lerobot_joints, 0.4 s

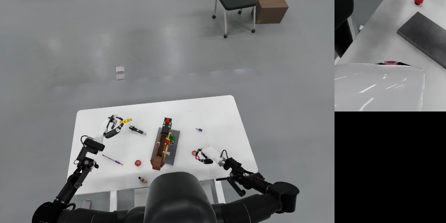R joints 23 -57 20 101 -84 -16 4, 324 -191 76, -14 74 -66, 91 36 20, 23, tips -57 133 184, -65 175 195, -55 135 143, -77 133 138, -98 136 136. L joints -20 58 -60 -103 40 7 -19, 437 201 402, 19 -98 -2, 82 15 55, 10, tips 23 139 189, 29 170 200, 30 137 150, 52 135 148, 72 138 148. Camera 2 -7 1229, 50 -1 -87, -6 -100 -2
{"right_j1.pos": 23.0, "right_j2.pos": -57.4, "right_j3.pos": 20.3, "right_j4.pos": 100.8, "right_j5.pos": -83.7, "right_j6.pos": -15.7, "right_j7.pos": 3.9, "right_grip.pos": 26, "right_thumb_x.pos": -57.2, "right_thumb_y.pos": 133.4, "right_thumb_z.pos": 183.8, "right_index_x.pos": -64.9, "right_index_y.pos": 174.8, "right_index_z.pos": 195.2, "right_middle_x.pos": -54.9, "right_middle_y.pos": 134.7, "right_middle_z.pos": 143.2, "right_ring_x.pos": -77.2, "right_ring_y.pos": 133.3, "right_ring_z.pos": 137.7, "right_little_x.pos": -97.7, "right_little_y.pos": 136.4, "right_little_z.pos": 135.6, "left_j1.pos": -19.6, "left_j2.pos": 58.3, "left_j3.pos": -60.5, "left_j4.pos": -102.9, "left_j5.pos": 40.2, "left_j6.pos": 6.9, "left_j7.pos": -19.2, "left_grip.pos": 12, "left_thumb_x.pos": 22.9, "left_thumb_y.pos": 139.4, "left_thumb_z.pos": 188.8, "left_index_x.pos": 28.6, "left_index_y.pos": 169.7, "left_index_z.pos": 199.9, "left_middle_x.pos": 29.7, "left_middle_y.pos": 136.9, "left_middle_z.pos": 150.5, "left_ring_x.pos": 52.0, "left_ring_y.pos": 134.6, "left_ring_z.pos": 147.7, "left_little_x.pos": 72.3, "left_little_y.pos": 137.5, "left_little_z.pos": 148.2}

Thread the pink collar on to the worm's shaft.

{"right_j1.pos": 22.8, "right_j2.pos": -54.7, "right_j3.pos": 21.1, "right_j4.pos": 99.2, "right_j5.pos": -79.9, "right_j6.pos": -15.6, "right_j7.pos": 5.5, "right_grip.pos": 0, "right_thumb_x.pos": -57.2, "right_thumb_y.pos": 133.4, "right_thumb_z.pos": 183.8, "right_index_x.pos": -64.9, "right_index_y.pos": 174.7, "right_index_z.pos": 195.2, "right_middle_x.pos": -54.9, "right_middle_y.pos": 134.7, "right_middle_z.pos": 143.2, "right_ring_x.pos": -77.2, "right_ring_y.pos": 133.3, "right_ring_z.pos": 137.7, "right_little_x.pos": -97.7, "right_little_y.pos": 136.4, "right_little_z.pos": 135.6, "left_j1.pos": -19.6, "left_j2.pos": 58.3, "left_j3.pos": -60.5, "left_j4.pos": -102.9, "left_j5.pos": 40.2, "left_j6.pos": 6.9, "left_j7.pos": -19.2, "left_grip.pos": 0, "left_thumb_x.pos": 23.0, "left_thumb_y.pos": 139.3, "left_thumb_z.pos": 188.9, "left_index_x.pos": 28.6, "left_index_y.pos": 169.7, "left_index_z.pos": 199.9, "left_middle_x.pos": 29.7, "left_middle_y.pos": 136.9, "left_middle_z.pos": 150.4, "left_ring_x.pos": 52.0, "left_ring_y.pos": 134.6, "left_ring_z.pos": 147.7, "left_little_x.pos": 72.3, "left_little_y.pos": 137.5, "left_little_z.pos": 148.2}
